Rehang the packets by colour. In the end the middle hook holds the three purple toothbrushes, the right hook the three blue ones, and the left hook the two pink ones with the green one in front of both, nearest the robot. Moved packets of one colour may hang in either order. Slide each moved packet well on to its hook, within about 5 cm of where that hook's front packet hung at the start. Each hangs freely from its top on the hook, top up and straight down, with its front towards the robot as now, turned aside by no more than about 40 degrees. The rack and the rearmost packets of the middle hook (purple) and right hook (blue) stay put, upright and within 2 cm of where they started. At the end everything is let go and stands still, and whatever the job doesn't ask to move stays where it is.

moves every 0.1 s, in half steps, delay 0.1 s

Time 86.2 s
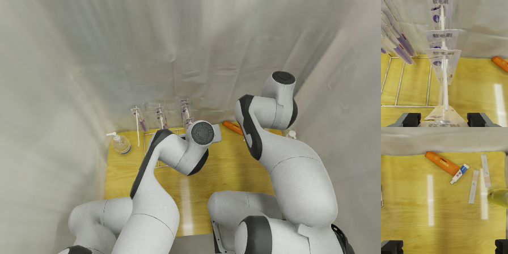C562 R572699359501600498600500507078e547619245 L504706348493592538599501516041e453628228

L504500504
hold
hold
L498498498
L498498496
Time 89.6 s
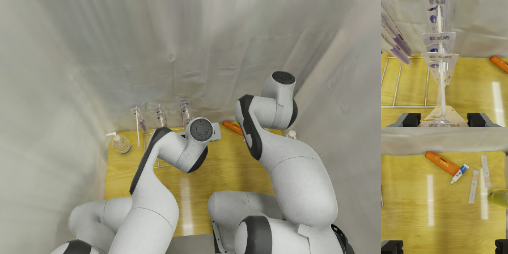C562 R572699359501600498600500507078e547619245 L504706349494593537599500516041e454627230

L499502520
L501502518
L503502518
L503502516
L505504512
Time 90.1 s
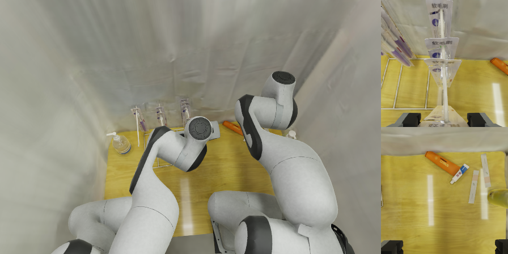C562 R572699359501600498600500507078e547619245 L502706351494592538599500516041e454627230

L509506507
L510506503
L508504503
L506500502
hold
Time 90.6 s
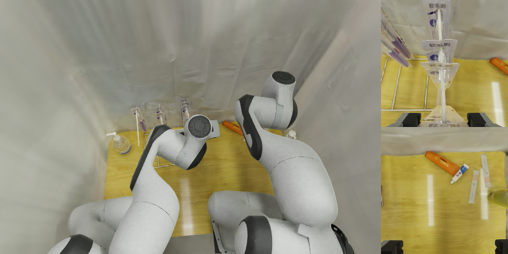C562 R572699359501600498600500507078e547619245 L503707352495593537599500515041e454626232

hold
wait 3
L498502506
L499504514
L498506522
L498504528
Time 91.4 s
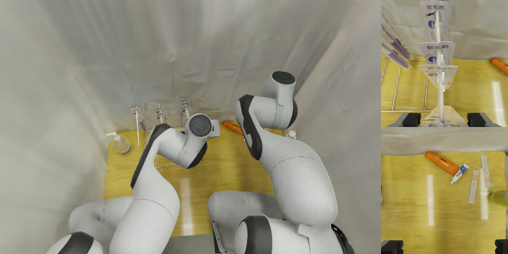C562 R572699359501600498600500507078e547619245 L503707353494593537599501515041e455625234

L500504528
L501504520
L501506516
L497506514
L497506512
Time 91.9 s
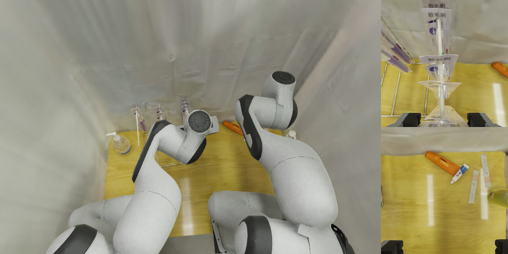C562 R572699359501600498600500507078e547619245 L502707357494593537599500516041e457624237

L495504512
L493504513
L495504510
L497504508
L500502504
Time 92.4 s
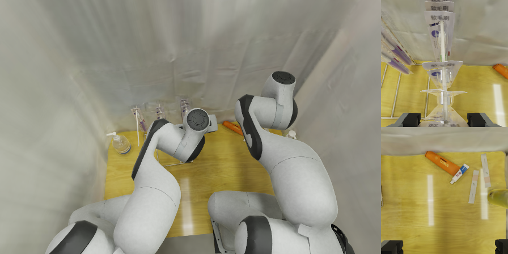C562 R572699359501600498600500507078e547619245 L501708359494593537599500516041e457624238

L500502504
hold
hold
hold
hold
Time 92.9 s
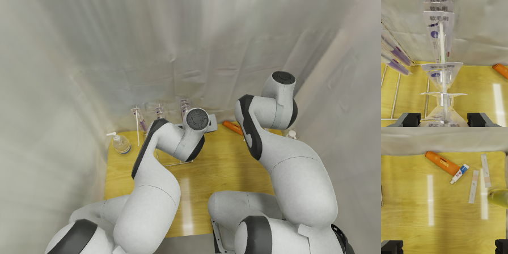C562 R572699359501600498600500507078e547619245 L501708359494593537599500515041e457624239

hold
hold
hold
hold
L500498498500500500533
L500498498500500500533
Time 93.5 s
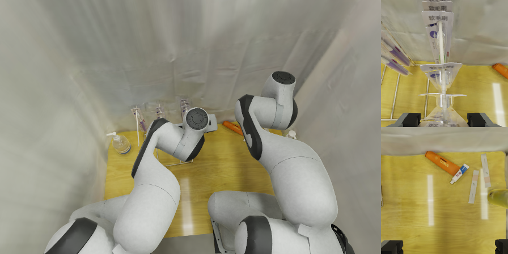C562 R572699359501600498600500507078e547619245 L501708359494593537599500515051e457623239

L498486498504500502523
L496472496508500501500
L497450484514500503500
L496432470520500505500
L479436463522500506500
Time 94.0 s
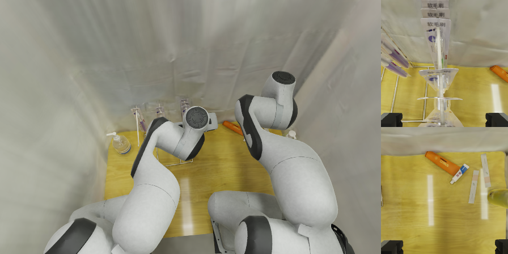C562 R572699359501600498600500507078e547619245 L502704360496592539599498514074e456624237

L459448461523500508500
L426472473521498509500
L399492487517496509500
L405500492512496505500
L404502503512498503500
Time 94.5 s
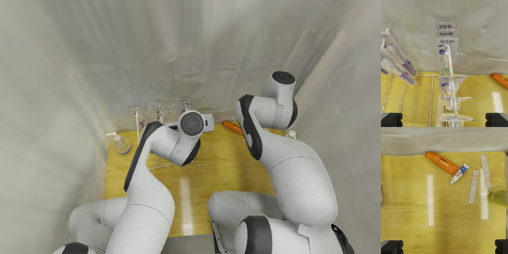C562 R572699359501600498600500507078e547619245 L494699359493588547599500514074e454627229

L406500506510498501500
L403498511510500501500
L422496503510498501500
L420496505510498503500
L416494510510498503500
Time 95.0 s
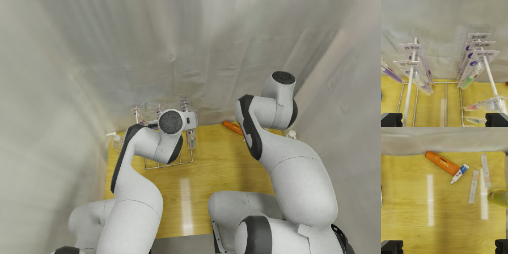C562 R572699359501600498600500507078e547619245 L479700363494587549599499514074e452627229

L405494517512498503500
L419494512510498503500
L415494514510498503500
L415496518508498503500
L407496524508500503500
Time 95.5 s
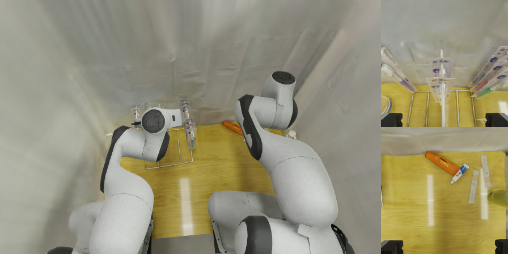C562 R572699359501600498600500507078e547619245 L465699368493585553599499514074e452626231

L425500517506500504500
L425502521506500502500
L424502525
L416502530506500502500
L414504532
